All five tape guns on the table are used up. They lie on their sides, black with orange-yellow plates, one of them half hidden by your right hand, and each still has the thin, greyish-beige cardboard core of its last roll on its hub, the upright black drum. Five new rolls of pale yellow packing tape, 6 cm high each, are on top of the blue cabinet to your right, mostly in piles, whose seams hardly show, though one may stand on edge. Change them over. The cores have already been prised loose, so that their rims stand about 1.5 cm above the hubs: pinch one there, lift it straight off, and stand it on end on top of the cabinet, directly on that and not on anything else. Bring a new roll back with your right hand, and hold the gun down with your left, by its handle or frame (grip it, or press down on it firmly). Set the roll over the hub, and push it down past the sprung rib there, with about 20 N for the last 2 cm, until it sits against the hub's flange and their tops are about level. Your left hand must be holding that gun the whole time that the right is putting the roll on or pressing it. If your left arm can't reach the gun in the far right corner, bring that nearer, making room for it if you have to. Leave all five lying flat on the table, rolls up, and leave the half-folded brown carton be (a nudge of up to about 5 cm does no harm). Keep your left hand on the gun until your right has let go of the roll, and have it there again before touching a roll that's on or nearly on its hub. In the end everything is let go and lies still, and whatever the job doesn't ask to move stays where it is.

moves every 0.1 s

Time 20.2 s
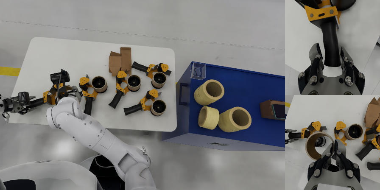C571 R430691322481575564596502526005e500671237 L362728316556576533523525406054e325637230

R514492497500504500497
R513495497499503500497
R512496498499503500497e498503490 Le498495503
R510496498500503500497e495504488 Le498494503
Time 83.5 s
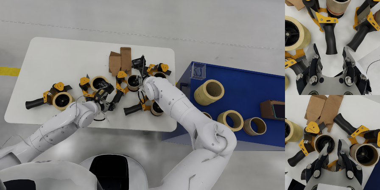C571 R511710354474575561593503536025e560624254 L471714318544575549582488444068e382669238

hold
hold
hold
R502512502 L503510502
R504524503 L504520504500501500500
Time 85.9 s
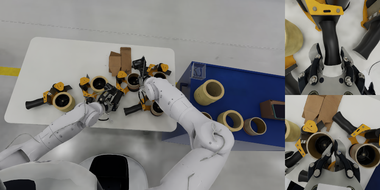C571 R512711355474575561593503536004e560624254 L474728321544576548581488443054e387668239

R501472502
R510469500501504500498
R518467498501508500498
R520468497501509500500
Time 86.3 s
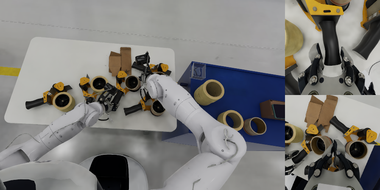C571 R517700354479575563596502529000e564620251 L474728321544576548581488443054e387668239

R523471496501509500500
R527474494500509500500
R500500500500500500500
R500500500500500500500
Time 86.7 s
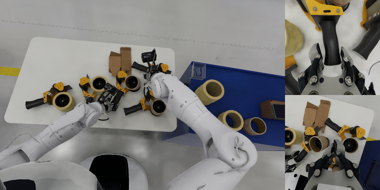C571 R521695352483575564597502523000e567617247 L474728321544576548581488443054e387668239

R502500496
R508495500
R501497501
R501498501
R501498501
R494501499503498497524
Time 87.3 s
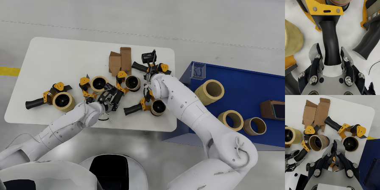C571 R523694352484575564598501522002e567617247 L474728321544576548581488443054e387668239

R488504498506495493524
R480510495508492491519
R477513494509491490500
R476514493508491489500
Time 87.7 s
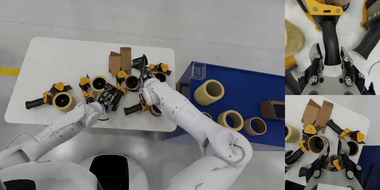C571 R516697352488569572594484531024e565619249 L474728321544576548581488443054e387668239

R476514493508491489500
R477514494508491490500
R480515494508492491500
R488519498505494494500
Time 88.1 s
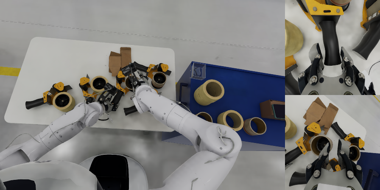C571 R508701351488562578586468539024e562622252 L474728321544576548581488443054e387668239

R496523501502496496500
R504523505501499497500
R505523505
R503514503500500500476
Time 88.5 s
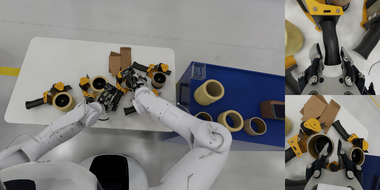C571 R508709353489561579585464540019e559626254 L474728321544576548581488443054e387668239

R502506500500500500476
R500501500500500500487
hold
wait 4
R501496501496500503497
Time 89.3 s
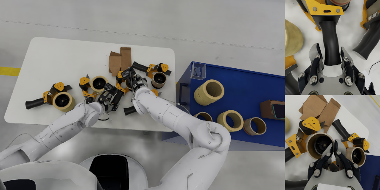C571 R508710353488562578585466540004e559626254 L474728321544576548581488443054e387668239

R502492502493500507497
R504489504491500509497
R506489506490500510497
R507488508489500511497
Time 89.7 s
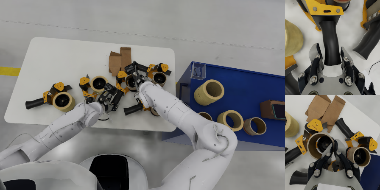C571 R508708353478570568588484545004e561623253 L474728321544576548581488443054e387668239

R509488509489501511497
R509484509491502510497
R509480507493502508497
R520467502497508504497
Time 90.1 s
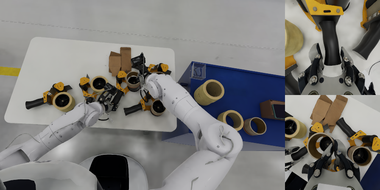C571 R512702354470575559590502543004e563620252 L474728321544576548581488443054e387668239

R532457497500513501497
R539456491501515501497
R544460489501516500497
R548465488501517500497
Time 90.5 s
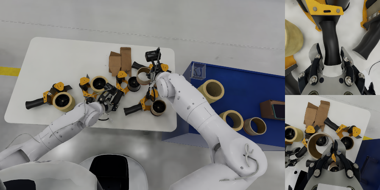C571 R529687350484575564598502522004e570613241 L474728321544576548581488443054e387668239

R547466488501517500497
R548467488500517500497
R548466488501517500497
R549466488501517500497
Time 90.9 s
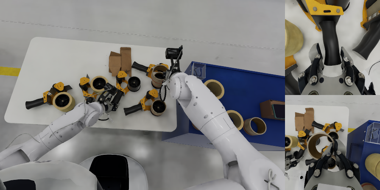C571 R548674343501575566600502497004e575608230 L474728321544576548581488443054e387668239

R548467487501516501497
R545468489501515501497
R542471490501515500497
R523482495501508500497
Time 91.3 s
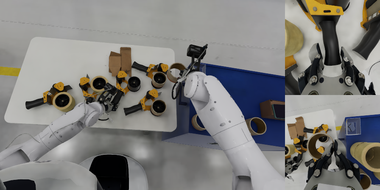C571 R565664338514575565597503477004e577606222 L474728321544576548581488443054e387668239

R507492499
hold
hold
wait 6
R503499501500501500497e500500501
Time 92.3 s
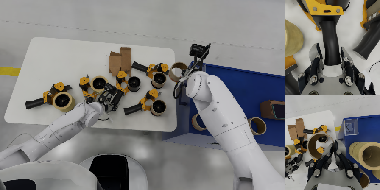C571 R566663338514575565597503476004e577606221 L474728321544576548581488443054e387668239

R513497506501503499497e500501503
R528493513503506497497e499502506
R541490518503509496497e498504509
R551488519504512497497e498506511
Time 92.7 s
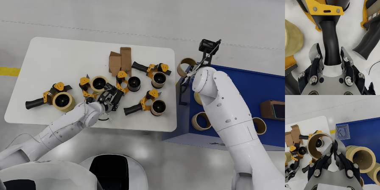C571 R579659343523571566594501467004e576607223 L474728321544576548581488443054e387668239

R561489518504515497497e497508511
R569492513504517498497e497510512
R574497506503519499497e496512512
R578504497502521500497e496515511
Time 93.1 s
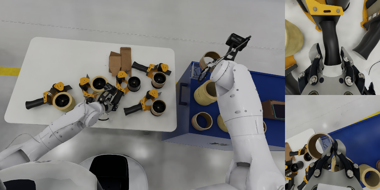C571 R607655345541567562584500445004e575611227 L474728321544576548581488443054e387668239

R579514486500522501497e495517509
R579523475499522503497e495518507
R575531464498522504497e496519504
R569537454497522504497e496519501
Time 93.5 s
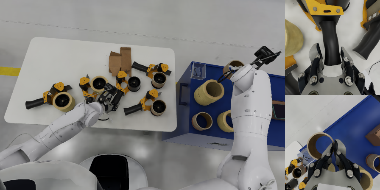C571 R637664333555569547563502422004e574617230 L474728321544576548581488443054e387668239

R560541449496521505497e496518500
R550541447496519505497e496516499
R538537451496516504497e497513498
R527530460496512503497e498510498
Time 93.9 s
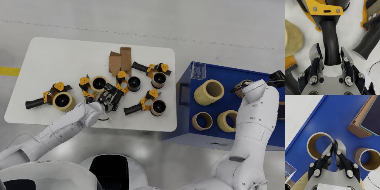C571 R655678312560575529542501409004e573623230 L474728321544576548581488443054e387668239

R515519476497507502497e498507499
R506509490499503501497e499503500
R500503498
hold
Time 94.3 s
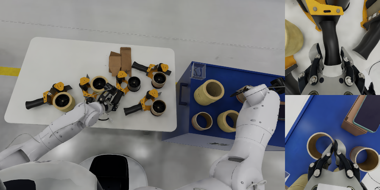C571 R657682308560576525539501408004e572624229 L474728321544576548581488443054e387668239

hold
hold
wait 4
R501508499
R502515498
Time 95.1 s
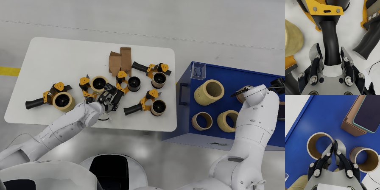C571 R658683308561575525538500408004e572625230 L474728321544576548581488443054e387668239

R500518498
R499516499
R499509500499500500521
R499504500499500500521
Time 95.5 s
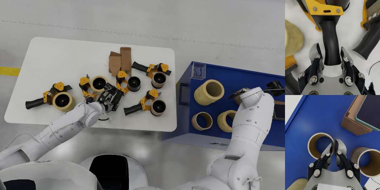C571 R658687307561576525538500408014e571627231 L474728321544576548581488443054e387668239

R499501501500499500517
R499502500
hold
hold
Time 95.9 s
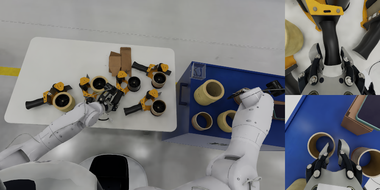C571 R657688307560576525539500408024e571626230 L474728321544576548581488443054e387668239

hold
R498482497499500500512
R496463493498501501512
R489458478495501501508
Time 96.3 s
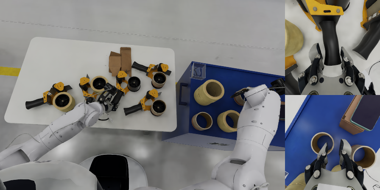C571 R656679305559577523537499407035e573620226 L474728321544576548581488443054e387668239

R480464464492500502500
R478478462493498501500
R480488466495498498500
R480497459494499499500e494428483
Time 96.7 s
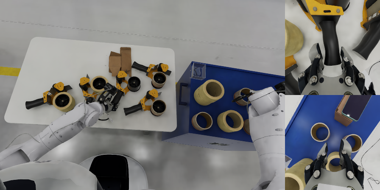C571 R646670294556580521539496408036e577596215 L474728321544576548581488443054e387668239

R486499463495500499500e493453486
R488504469499501498500
R480511475504500499500
R479514473504500499500
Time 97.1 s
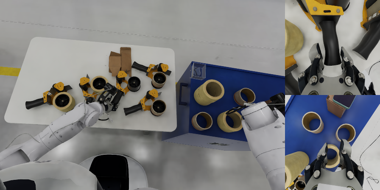C571 R639672283559578521538497408036e574582209 L474728321544576548581488443054e387668239

R484510479503500500500
R486510484503500500500
R489509487504500499500
R490510488503500500500
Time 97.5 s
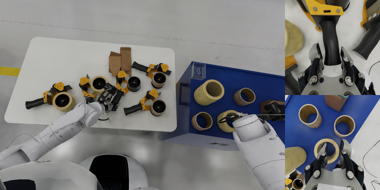C571 R634676277560576526538502408036e573579204 L474728321544576548581488443054e387668239

R492507490502500500500
R494505492
R494505493501500500500
R495505494502500500500
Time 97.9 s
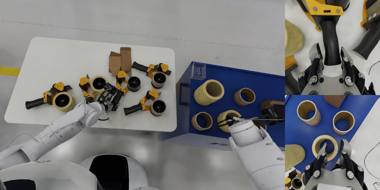C571 R632677275560575528538504408036e572578202 L474728321544576548581488443054e387668239

R495505494
R495505493501500500500
R496504495
R498503497
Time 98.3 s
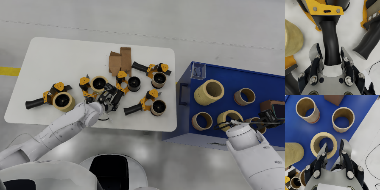C571 R630679273560574529539505408036e572578201 L474728321544576548581488443054e387668239

hold
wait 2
R501515499
R503527499501500500500
R501523497
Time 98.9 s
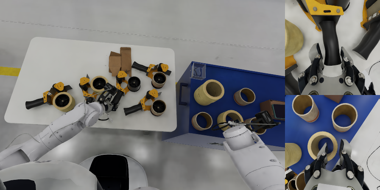C571 R631685273560574530539506408036e573581203 L474728321544576548581488443054e387668239

R501520497
R501520499
R499518498
R500508498499501500465
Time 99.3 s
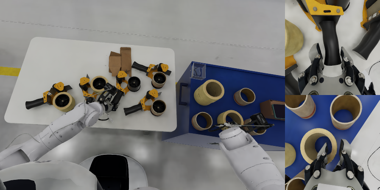C571 R631691273560574530539506408030e575585205 L474728321544576548581488443054e387668239

R501502499500501500465
R501501499500500500477
R500501500500500500486
R500501499500500500486
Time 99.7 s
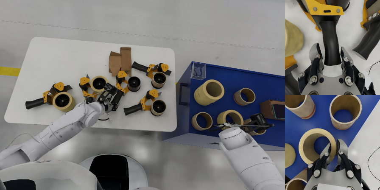C571 R631691273560574530538506408016e575585205 L474728321544576548581488443054e387668239

R500501499500500500486
R500493499
R500486499
R501480501
R501477503
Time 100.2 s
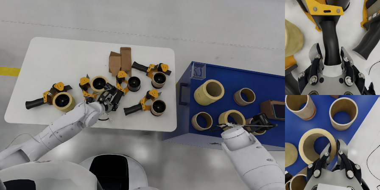C571 R630687272560575529538506408016e574582203 L474728321544576548581488443054e387668239

R501485502
R501493502
R500498502
R500498502
R500498502
R500498501
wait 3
R498477502500498501490
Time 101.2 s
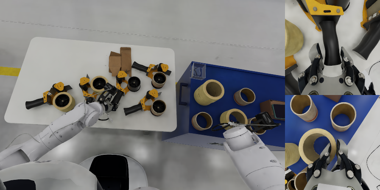C571 R630683273559575530539506408016e572579201 L474728321544576548581488443054e387668239

R496456504501497501490
R492443510503495501490
R483445513503493502490
R472454522503490502490
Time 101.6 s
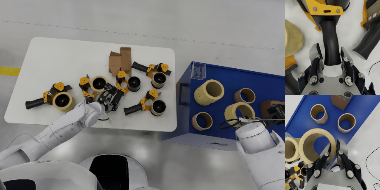C571 R625663277554576536545510411016e566569196 L474728321544576548581488443054e387668239

R464462528503489503490
R463479527502490503490
R468489524502491502490
R469496521501492502490
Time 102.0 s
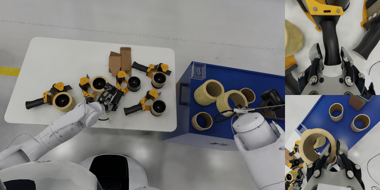C571 R612655288546576545556514419016e564566194 L474728321544576548581488443054e387668239

R478498515500494502490
R478501516500494502490
R474503519501493501490e507510504
R467503522501492502490
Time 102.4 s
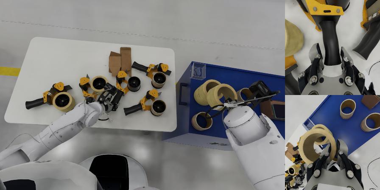C571 R602655295540577550563516424016e566568196 L474728321544576548581488443054e387668239

R477502515500494502490
R478501515500493501490
R473503518501492501490
R467503521501491501490
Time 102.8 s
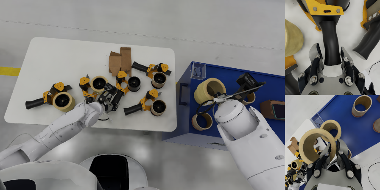C571 R593655303534577555570518431016e568570198 L474728321544576548581488443054e387668239

R477503514500494501490
R477502515500493501490
R473503517500492500490
R467503520501490500490
